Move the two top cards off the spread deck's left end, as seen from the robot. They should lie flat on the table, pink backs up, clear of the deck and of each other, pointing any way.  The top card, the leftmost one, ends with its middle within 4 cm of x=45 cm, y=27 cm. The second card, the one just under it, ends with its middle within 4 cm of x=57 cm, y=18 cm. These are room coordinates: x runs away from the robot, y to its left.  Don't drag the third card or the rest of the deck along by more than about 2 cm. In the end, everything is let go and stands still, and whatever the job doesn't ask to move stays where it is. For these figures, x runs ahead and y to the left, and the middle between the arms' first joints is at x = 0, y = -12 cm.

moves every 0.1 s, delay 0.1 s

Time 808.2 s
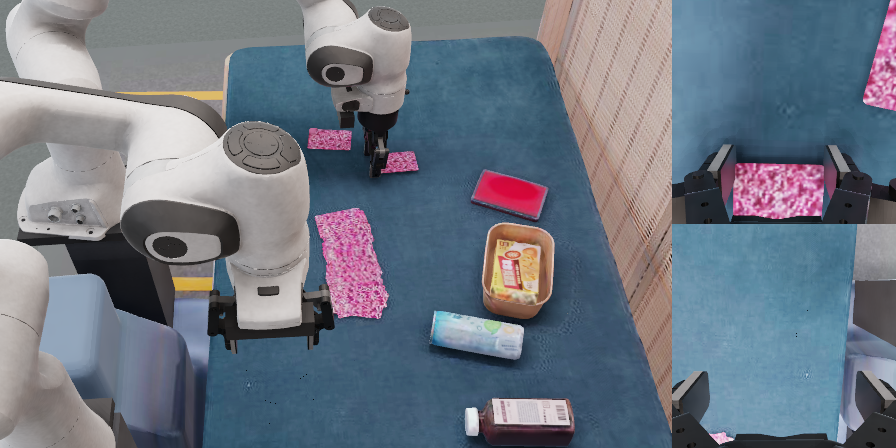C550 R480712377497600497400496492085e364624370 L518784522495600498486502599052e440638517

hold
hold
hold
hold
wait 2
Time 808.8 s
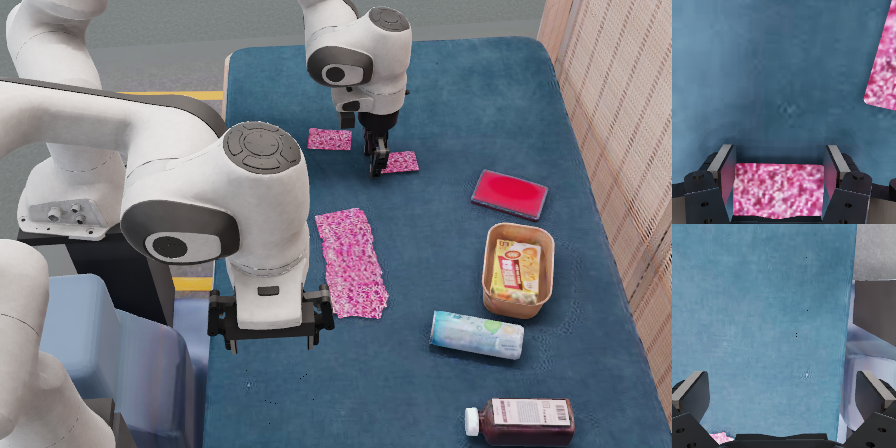C550 R480712377497600497400496492085e364624370 L518784522495600498485501599052e440638517

hold
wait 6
L499499500500500500523
L499499500500500500523
L499499500500500500523
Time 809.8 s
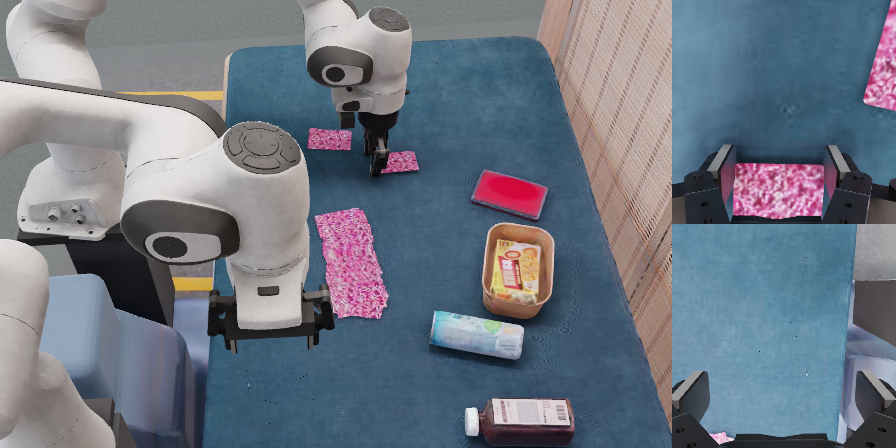C550 R480712377497600497400496492085e364624370 L518784522495600498485501599064e440638517

L499499500500500500511
hold
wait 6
L499486500500500500510
L499474500500500500510
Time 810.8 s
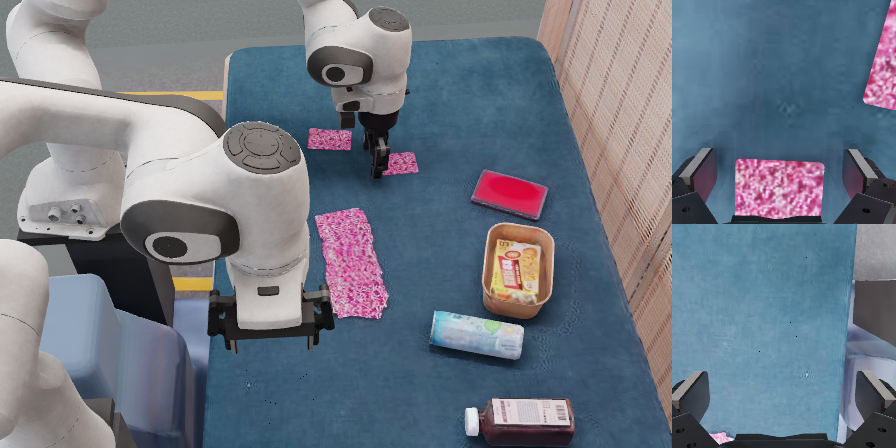C550 R480712377497600497400496492085e364624370 L518783522495600498485501599075e439637516

L497463499499500500510
L495456498
L492449496
L489445496
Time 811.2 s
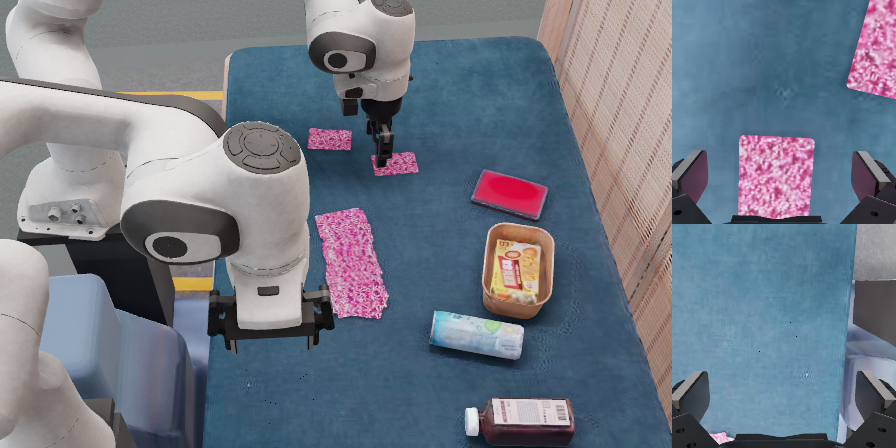C550 R480712377497600497400496492085e364624370 L519772523496600500484500599085e434632513

L485443496
L483443496
L483450495498502501500
L484458495498502501500
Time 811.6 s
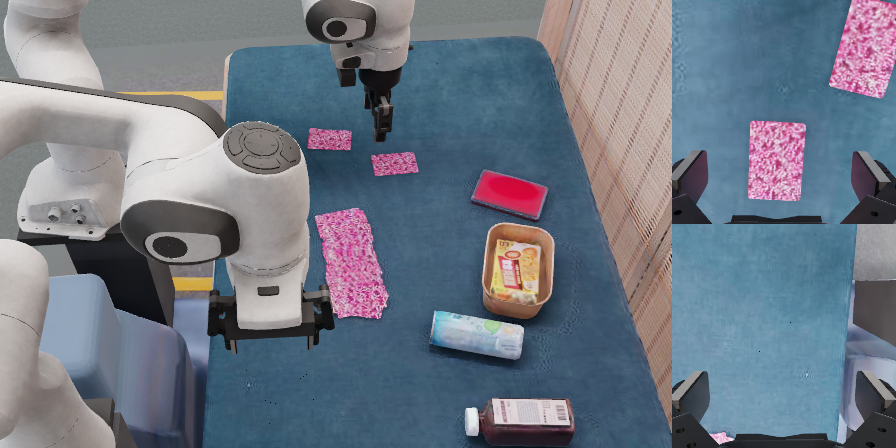C550 R480712377497600497400496492085e364624370 L517755523496600500484499599085e424625509

L487475495497502501500
L491489495496502500500
L493500495496501500500
L495504495496501501500
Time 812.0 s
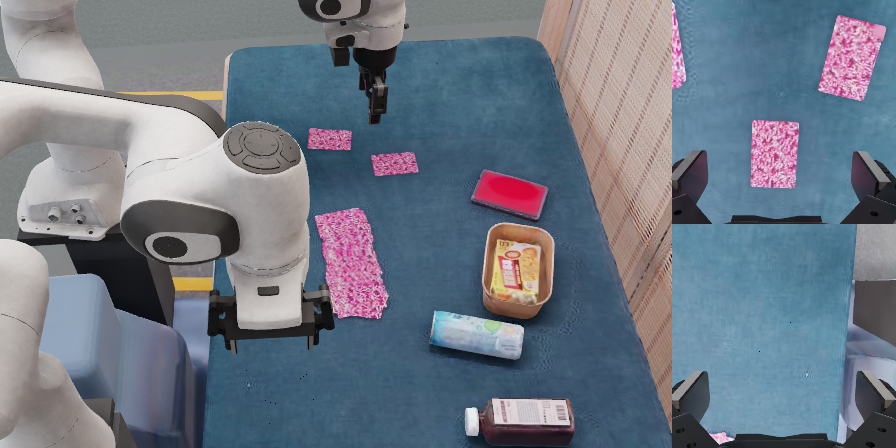C550 R480712377497600497400496492085e364624370 L514747523496600501484498599085e418622505

L497504495496501501500
L498503495496502500500
L499503495496502500500
L499503496496501500500
L499503496496501500500
L499502496496501500500
L499502495496501500500
L499503495496501500500
L499503495496502500500
L499503495496502500500
L499502495496502500500
L499502495496501500500
L499502495496501500500
L499502495496501500500
L499502495496501500500
L499502496496501500500
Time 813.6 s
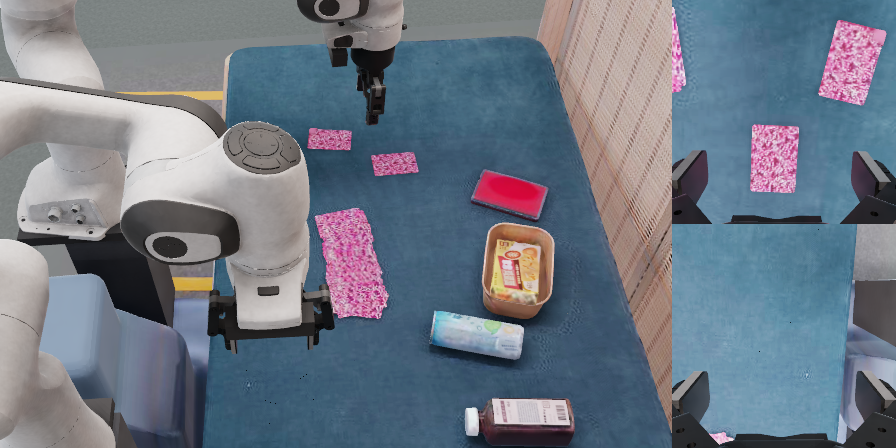C550 R480712377497600497400496492085e364624370 L514748522495600500484499599085e417622505

L499502497497502500500
L499502499
L499502498
L500502498
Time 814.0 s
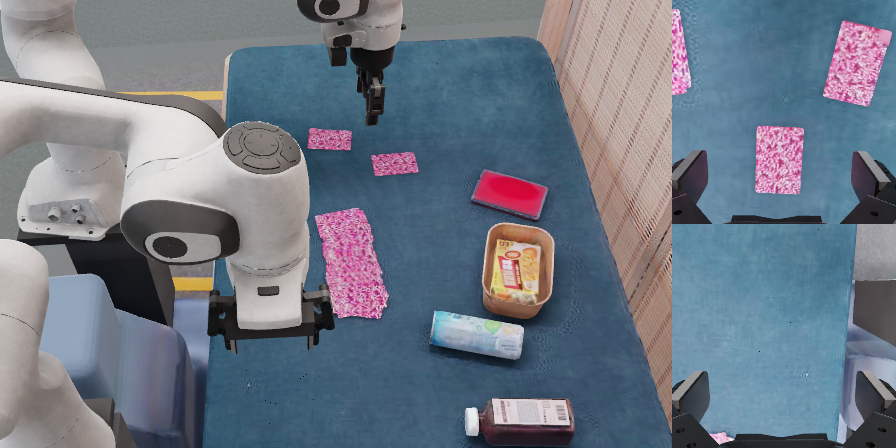C550 R480712377497600497400496492085e364624370 L514748522495600499485501599085e417622505

L500502498
L500501498
hold
hold
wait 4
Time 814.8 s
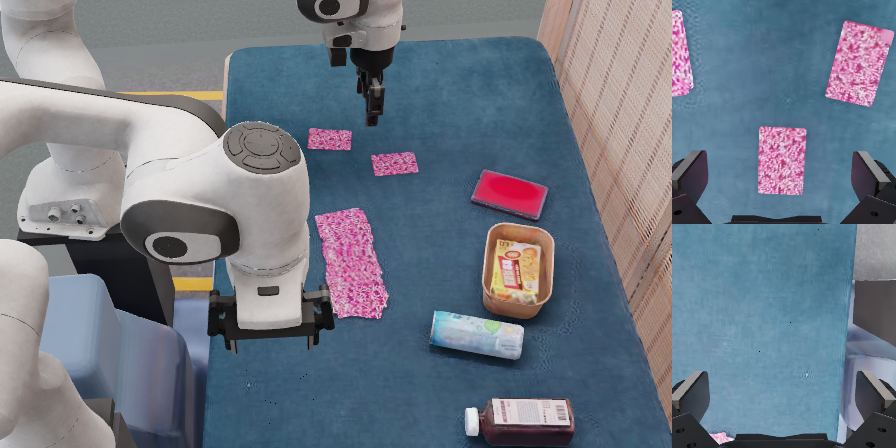C550 R480712377497600497400496492085e364624370 L514748521495600498486502599085e417622505

hold
hold
hold
hold
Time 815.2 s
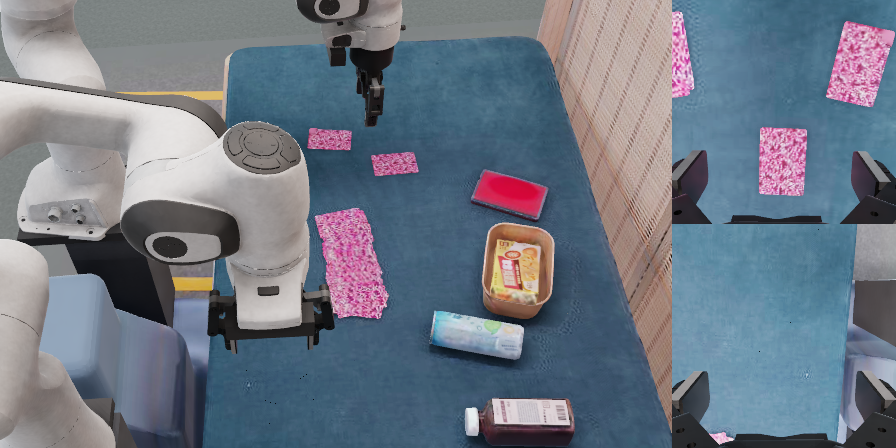C550 R480712377497600497400496492085e364624370 L513748521495600497486502599085e417622505

hold
hold
hold
hold
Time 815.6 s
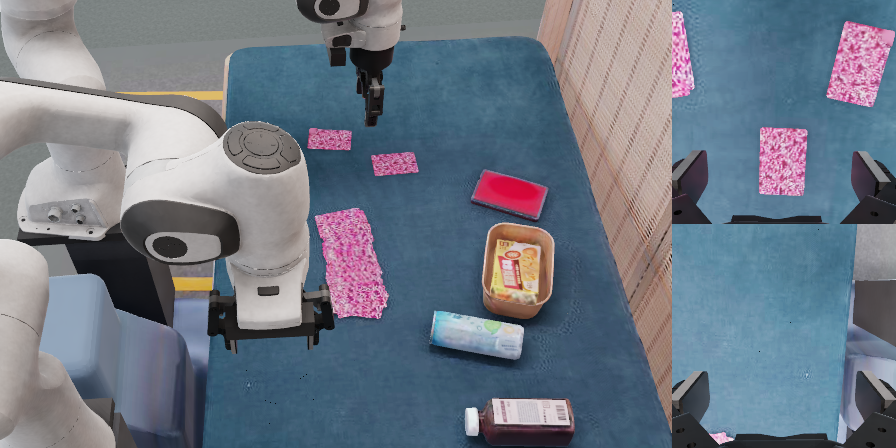C550 R480712377497600497400496492085e364624370 L513748521495600497486502599085e417622505

done
